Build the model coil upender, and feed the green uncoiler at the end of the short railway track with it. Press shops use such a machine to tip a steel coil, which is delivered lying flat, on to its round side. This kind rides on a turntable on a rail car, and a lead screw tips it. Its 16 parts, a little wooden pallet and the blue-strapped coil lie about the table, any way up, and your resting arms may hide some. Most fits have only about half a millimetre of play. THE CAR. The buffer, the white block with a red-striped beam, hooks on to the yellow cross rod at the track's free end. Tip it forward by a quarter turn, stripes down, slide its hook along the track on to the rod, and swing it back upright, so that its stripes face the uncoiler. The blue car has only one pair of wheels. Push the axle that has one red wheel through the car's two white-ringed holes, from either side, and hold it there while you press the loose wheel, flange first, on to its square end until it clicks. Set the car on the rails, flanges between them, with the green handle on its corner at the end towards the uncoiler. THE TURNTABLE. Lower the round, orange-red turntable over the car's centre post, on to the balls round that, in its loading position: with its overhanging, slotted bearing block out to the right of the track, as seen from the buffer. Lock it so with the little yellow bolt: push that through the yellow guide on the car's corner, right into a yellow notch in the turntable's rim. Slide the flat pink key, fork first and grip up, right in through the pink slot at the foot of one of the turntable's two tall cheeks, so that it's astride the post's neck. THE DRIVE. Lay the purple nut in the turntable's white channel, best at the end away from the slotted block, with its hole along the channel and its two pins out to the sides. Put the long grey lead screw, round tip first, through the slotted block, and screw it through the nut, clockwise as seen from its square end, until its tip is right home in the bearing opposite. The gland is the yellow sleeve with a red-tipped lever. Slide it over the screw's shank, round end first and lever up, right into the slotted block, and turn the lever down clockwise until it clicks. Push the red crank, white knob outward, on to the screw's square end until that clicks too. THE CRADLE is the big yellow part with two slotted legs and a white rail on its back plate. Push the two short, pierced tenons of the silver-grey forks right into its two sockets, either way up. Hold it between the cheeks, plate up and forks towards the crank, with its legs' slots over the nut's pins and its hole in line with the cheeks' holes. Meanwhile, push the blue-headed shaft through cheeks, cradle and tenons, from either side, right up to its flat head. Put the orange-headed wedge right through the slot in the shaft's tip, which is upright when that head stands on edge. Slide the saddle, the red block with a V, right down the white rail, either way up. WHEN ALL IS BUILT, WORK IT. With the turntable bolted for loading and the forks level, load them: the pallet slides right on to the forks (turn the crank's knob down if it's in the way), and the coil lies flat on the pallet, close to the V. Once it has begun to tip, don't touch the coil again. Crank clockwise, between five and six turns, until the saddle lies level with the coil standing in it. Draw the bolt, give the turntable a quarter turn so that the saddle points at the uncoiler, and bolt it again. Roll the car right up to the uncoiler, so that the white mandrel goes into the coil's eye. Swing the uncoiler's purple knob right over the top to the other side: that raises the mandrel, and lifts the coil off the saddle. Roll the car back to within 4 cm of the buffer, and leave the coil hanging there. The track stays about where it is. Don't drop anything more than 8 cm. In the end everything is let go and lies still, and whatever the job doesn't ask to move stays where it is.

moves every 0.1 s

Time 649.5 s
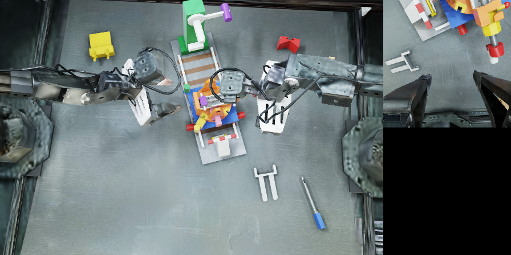C576 R543706308495600498518503598055 L493710324578559520463517591064

R501502472507517493500 L494512529484489509500
R502502473507517493500 L493512530484489510500
R502501474508517494500 L490511530485488510500
R502501475509517495500 L487511531487488510500
R501502476511516497500 L484511531487487510500
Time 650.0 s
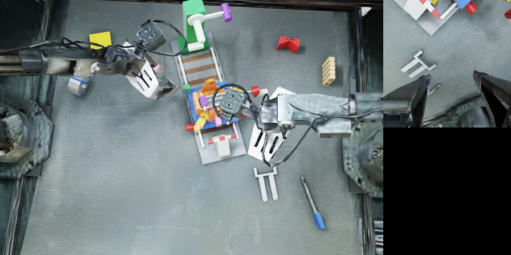C576 R545707296506599509547490588055 L488716336564575517443530577064

R501503477511516498500 L483510531487487510500
R501505478512516500500 L480508531488486510500
R501508479512516501500 L478508530489486511500
R502512479513516502500 L476507529489485511500
R504515480513515503500 L474507529489485511500
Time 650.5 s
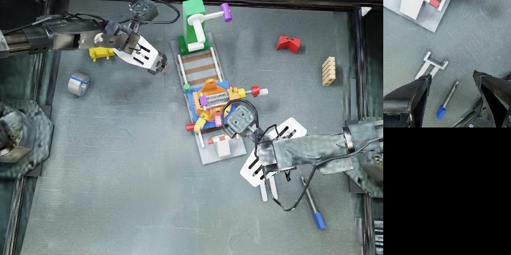C576 R545710286509597523570477567055 L479720349547587515423532555064

R504515480513515504500 L472505528490485510500
R505516480513514505500 L471504528490484510500
R505515482513514507500 L469502527491484510500
R505514482513513509500 L468502526491484510500
R504514482513512511500 L467501525491483510500
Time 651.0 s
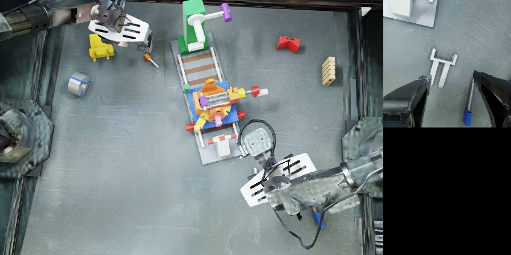C576 R547716278507592538588476542055 L466722360529595510408525530064

R504513482513512511500 L466500524492483511500
R504512482512511513500 L466499522492483511500
R505511483511510514500 L465498521492483511500
R504513486509509514500 L463498520493482510500
R503513489508507512500 L465497518494483509500
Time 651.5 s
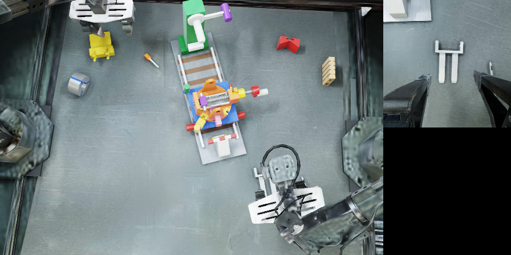C576 R549720270497587550598491520055 L451723369512599504401511501064

R502510494506504508500 L476497513496489507500
R501512499505501505500 L480499510496491506500
R501513503504501504500 L482500508497492505500
R500513504504501504500 L482501508497491505500
R500511504504500503500 L486500507498493504500
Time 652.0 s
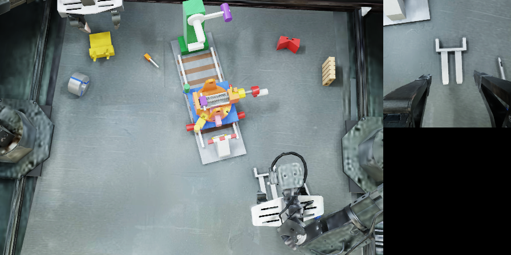C576 R549725269493584553599499514055 L442723373503600499401503487064

R500507502503499502500 L489503505498495503500
R500504501503498501500 L492504505499497502500
R501501501503498500500 L493505504499497502500
R501501501502498499500 L494505504499497502500
R501501501502498499500 L494505504500496502500
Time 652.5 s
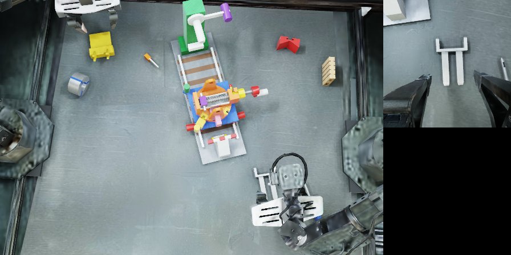C576 R549726269492584554599501514055 L440726374500600497402499483064

L493505504500496502500
R501501502 L495503503
R501501501503498500500 L496502501
L497501500
R501501502 L497500500
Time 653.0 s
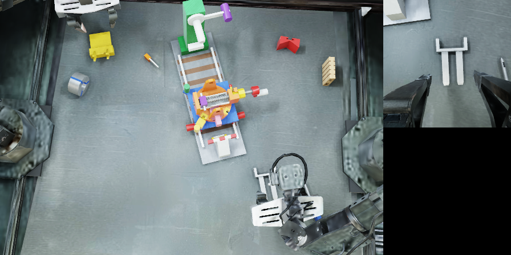C576 R549726269492584554599501514055 L439727375499600498402499481064

R501501502 L497500500
R501501502 L497500500
L497500500
L497500500
L497500500
L497501499
L497500500
L498500500
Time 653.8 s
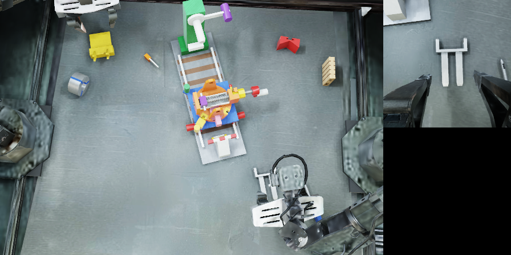C576 R549726269491583555599500515055 L439727375499600498402498481064

L498500500
L498500500
hold
hold
hold
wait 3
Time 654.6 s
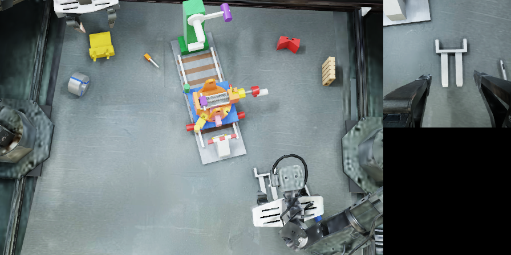C576 R549726270491583556599500516055 L438727375498600497402498480064

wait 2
R499509506 L500505500
R498517512 L500510499
R497517511 L500510499
R496515512 L499512498
R497514511 L499512498
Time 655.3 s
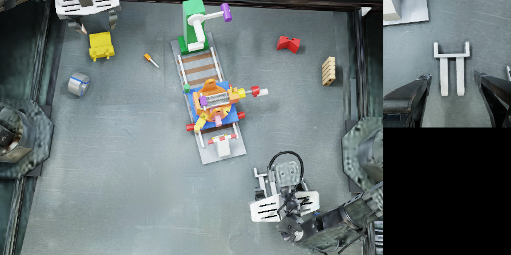C576 R549732273491582556599500516055 L438730375499600498402498480064

R498511510 L499511497
R498508508 L498511497
R498507507 L498511497
R498506507 L498511497
R498506506 L499510498
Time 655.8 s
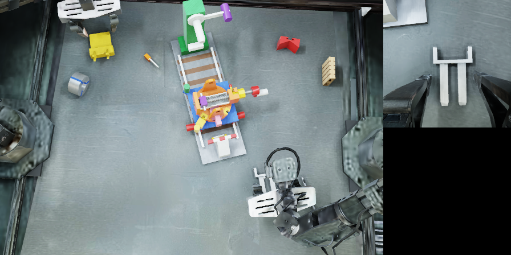C576 R548736275490582556599500517055 L438734375499600498402498480064

R499504505 L499510497
R499501503 L499510497
R499500503 L499509497
R500501502 L499506498
R499501503 L499504497
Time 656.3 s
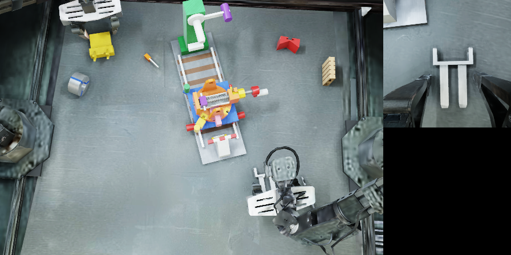C576 R548736275490582556599500516055 L438736375499600498402498480064

R499501503 L498503497
R499500502 L499502497
R500500502 L499502497
R500500503 L499501497
R500500502 L499502497
R500500502 L499501498
R500500503 L499501498
R500500502 L499502497
R500500503 L499501498
R500500503 L499502497
R499500502 L499501497
L499501497
R499500502 L499502497
R500500503 L499501498
R499500502 L499501498
R499500502 L499502497
R500500503 L499502497
R500500502 L499502497
R499500502 L499501497
R499500502 L499502497
R499500503
R499500502 L499501498
R500500502
R499501502
R499502502
R499502502
R499502502
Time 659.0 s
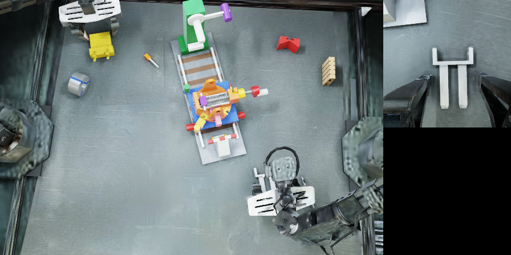C576 R548737275491582556599500516055 L438737375498600497402498480064

R499503502
R499503502
R500503503
R499502503
R500502502
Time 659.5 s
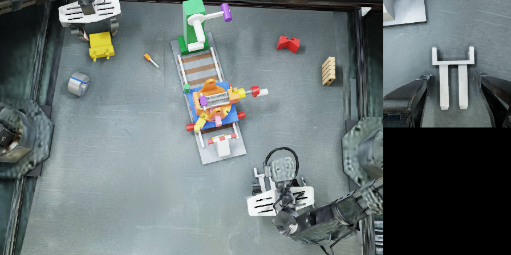C576 R548738275490582556599500516055 L438737374498600497402498480064

R499502502
R499502502
R500500500
hold
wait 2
R500500500500500500460 L501499501500500500460
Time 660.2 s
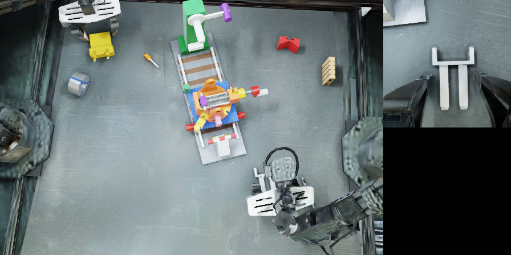C576 R548738276490582556599500516048 L438737374498600497402498480059

R500500500500500500460 L501500500500500500460
R501500500500500500460 L501499501500500500460
R500500500500500500464 L500499501500500500460
R500500500500500500464 L501499501500500500460
R500500500500500500464
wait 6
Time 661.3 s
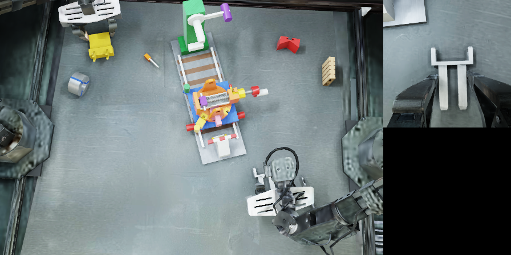C576 R548738276490582556599501516037 L438737374498600497402497480055

L501500502
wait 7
R500488501499499499490 L501487500501501499490
R501475503499499497490 L502473500
R503470506497498494490 L505464501504503499490
R504472510495497492490 L508462503507505498490
R505479513492496489490 L514466502511508497490
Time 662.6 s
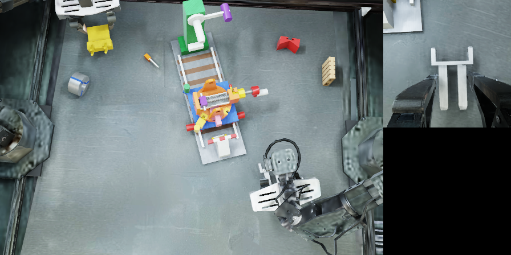C576 R551730278497585553597490521037 L439727375500600502402500482055

R507484515491494487490 L518470501514510497490
R507487515489493487490 L522474501517512495490
R508489514487492487490 L523478499517513495490
R509491513485491488490 L523480497517513494490
R510491512484490489490 L524479495517514494490
